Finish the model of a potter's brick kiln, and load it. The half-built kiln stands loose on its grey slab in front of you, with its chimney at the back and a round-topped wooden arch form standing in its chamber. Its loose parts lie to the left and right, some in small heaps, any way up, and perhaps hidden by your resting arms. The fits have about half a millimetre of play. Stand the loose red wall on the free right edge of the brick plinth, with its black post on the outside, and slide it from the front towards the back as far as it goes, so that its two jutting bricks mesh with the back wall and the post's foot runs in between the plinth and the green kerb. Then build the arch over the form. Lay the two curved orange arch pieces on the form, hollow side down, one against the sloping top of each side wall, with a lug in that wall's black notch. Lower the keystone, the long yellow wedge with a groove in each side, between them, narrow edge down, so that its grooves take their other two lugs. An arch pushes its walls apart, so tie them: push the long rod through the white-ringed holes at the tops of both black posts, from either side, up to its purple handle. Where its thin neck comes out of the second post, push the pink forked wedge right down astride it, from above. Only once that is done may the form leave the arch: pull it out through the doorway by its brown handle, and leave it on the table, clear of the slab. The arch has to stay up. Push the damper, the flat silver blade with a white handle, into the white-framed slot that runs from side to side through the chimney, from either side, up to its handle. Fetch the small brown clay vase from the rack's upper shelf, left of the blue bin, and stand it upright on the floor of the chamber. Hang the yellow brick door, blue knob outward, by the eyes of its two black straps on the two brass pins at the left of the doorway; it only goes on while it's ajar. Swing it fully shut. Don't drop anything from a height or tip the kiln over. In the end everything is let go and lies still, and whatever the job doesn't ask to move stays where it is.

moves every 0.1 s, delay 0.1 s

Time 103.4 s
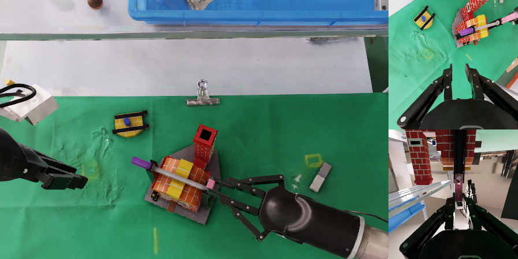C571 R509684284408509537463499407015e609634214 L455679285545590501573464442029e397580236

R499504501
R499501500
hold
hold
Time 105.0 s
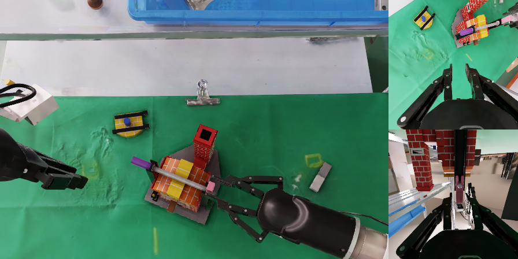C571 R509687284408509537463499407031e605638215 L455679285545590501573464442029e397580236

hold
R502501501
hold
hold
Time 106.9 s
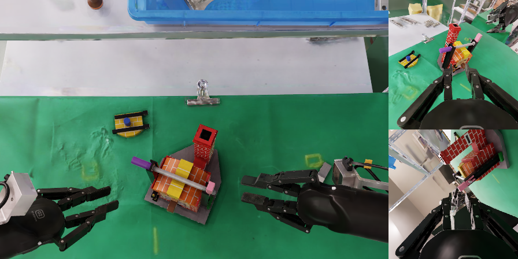C571 R525681282408531525515584448031e620617216 L471689278582537545555473421029e381610197

R514499505534483482500 L520515490512487492500
R513498504534482482500 L520515491511485495500
R513496504534480483500 L520515490509484496500
R514498506533479483500 L520515491508483498500
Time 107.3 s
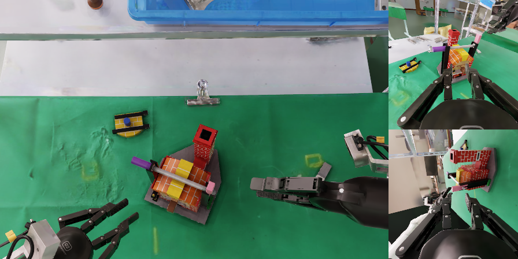C571 R530681283412544519545589502031e621611218 L478695274573521565568484428029e387627183

R513498505532478484500 L520514491507482500500
R511497504532477485500 L519514490507481500500
R510497503531475485500 L517514491505480502500
R510498503530475485500 L516512493503480504500
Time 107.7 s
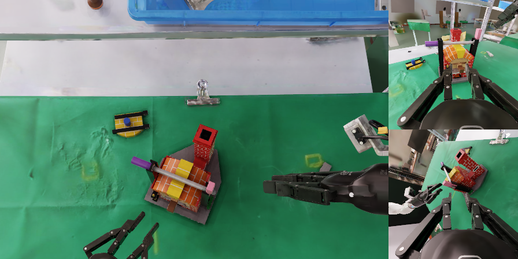C571 R536681284419557513553564556031e621606221 L486701270554515583584496446029e403642164

R510497504530473486500 L511508496500483503500
R511498503529472486500 L507506497498486503500
R511498504527472486500 L502503499498492501500
R510497503527471486500 L501501500499497499500
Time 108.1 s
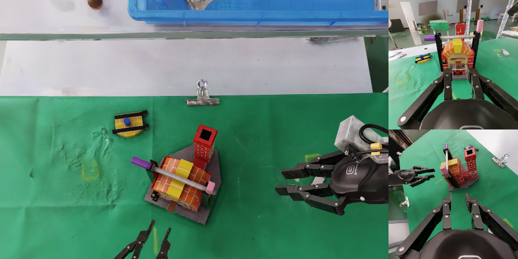C571 R540681285426567509536527589031e620601225 L490703268538517591592501462029e419648150

R510497503526469487500 L497500502
R510497503525468487500 L498500501
R510498504523467487500 L498499501
R510498503522466488500
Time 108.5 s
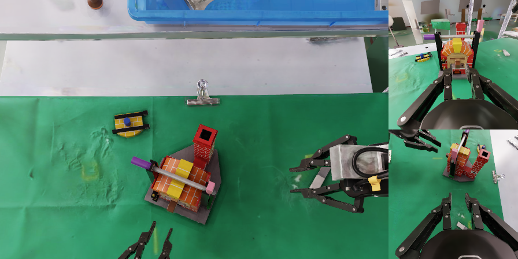C571 R545681285438578505492488599031e617596230 L490703268536517592593500463029e421648149

R510498503521466488500
R511499502520466488500
R508499502515472490500
R506500502511478492500
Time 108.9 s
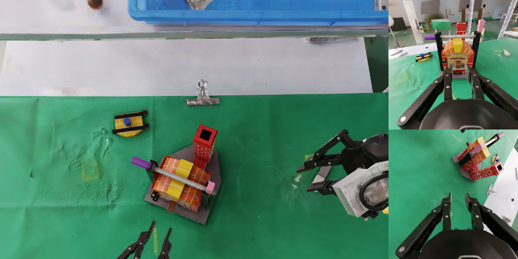C571 R551680286452587502441466573031e613591235 L489703269536517592593500463029e421648149

R502500501506488496500
R500500499501496499500e499493502
Re500494501
R498498502
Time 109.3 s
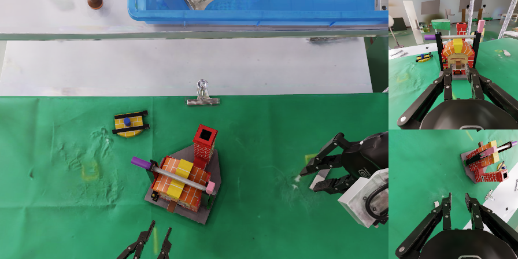C571 R552681285455589500432465564031e612589236 L489703269536517592593500463029e421648149

R497498502
hold
hold
hold
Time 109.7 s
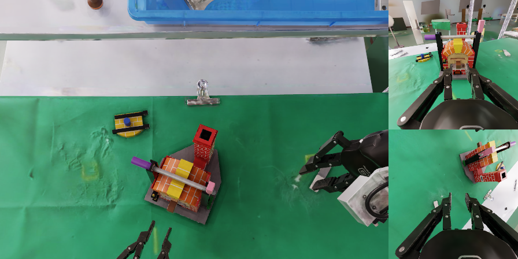C571 R551680286455589501432465564031e612589237 L489703269536517592593500463029e421649150

hold
L503507508
L506513515
L507511515500501499500
L508508512
L507507511
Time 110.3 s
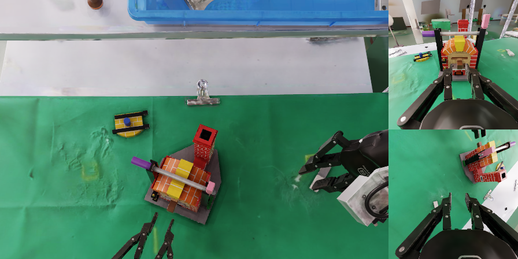C571 R551680286454589501432465564031e612589237 L490707273536517592593499463029e423651153

L506506510
L505505507
L505504506
L506503507
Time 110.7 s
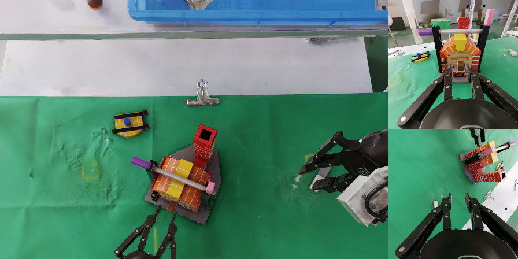C571 R551680286454589501432465564031e612589237 L492709277536517592593500463029e424654156

L505502507
L505502507
L503502505e498502508
L502501503e497501507
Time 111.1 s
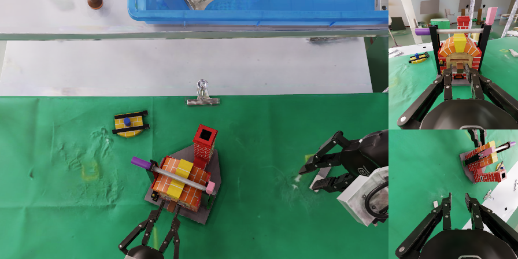C571 R551680286454589501432465564031e612589237 L493709279537517591593499463029e425655158

hold
hold
hold
L501500500500500500471
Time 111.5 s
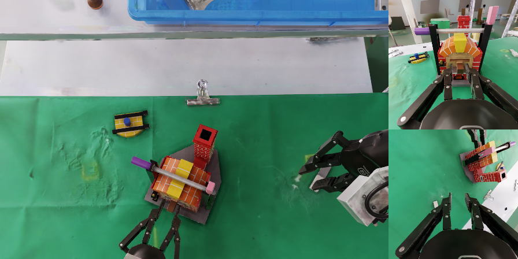C571 R551680286454589501432465564031e612589237 L493710280537517591593499463029e425655159

L501500500500500500471
L501500500500500500482
L500500500500500500487
L500500500500500500487
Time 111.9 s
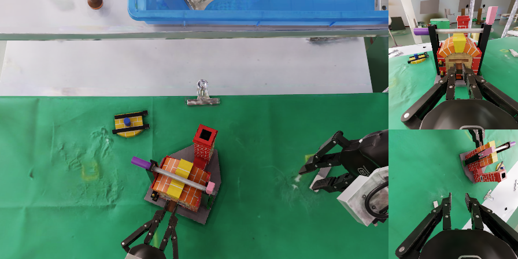C571 R551680286454589501432465564031e612589237 L494710280537517591593499463014e425655159

L500500500500500500487
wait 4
L498500496
L497500493
L496500490
L496500490
L496500489
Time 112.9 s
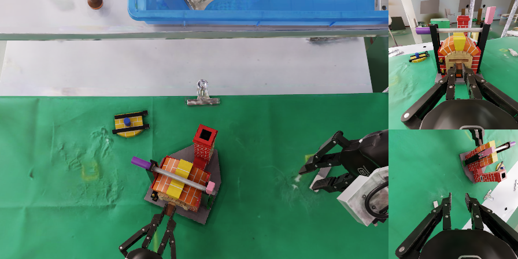C571 R551680286454589501432465564031e612589237 L493710278537517591593499463014e424654158

L495500487
L495500486
L495500486
L495500486
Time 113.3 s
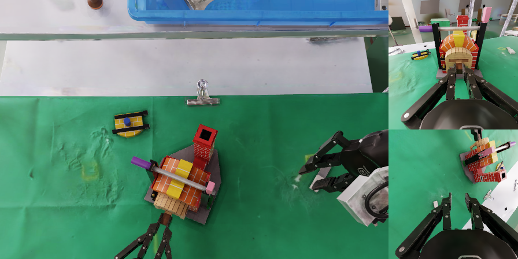C571 R551680286454589501432465564031e612589237 L491710272537517591593499463014e423653156

L495500485
L495500486
L496500488
L497500490
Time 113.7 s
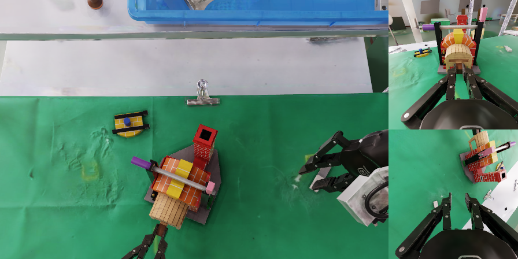C571 R551680286454589501432465564031e612589237 L489710268537517592593499463014e422651154

L498500494e495499502
L498500494e495499502
L498500494
L498500493
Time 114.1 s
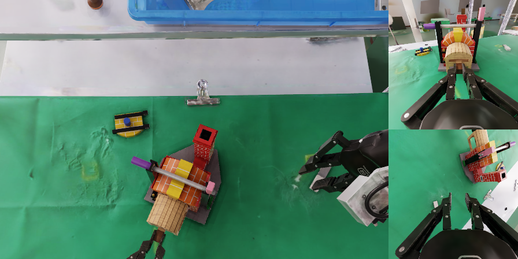C571 R551680286454589501432465564031e612589237 L487710265536517592593499463014e420650154

L498500491
L500499494
L501500497
L502500498
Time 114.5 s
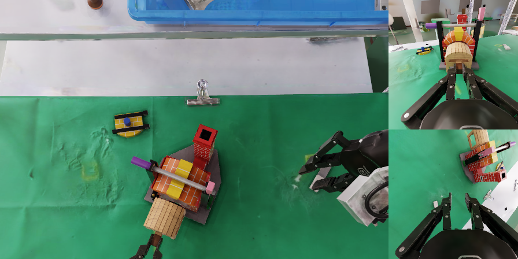C571 R551680286454589501432465564031e612589237 L487710264536517592593499463014e420650153

L502499499
L502499499
L502499499
hold
hold
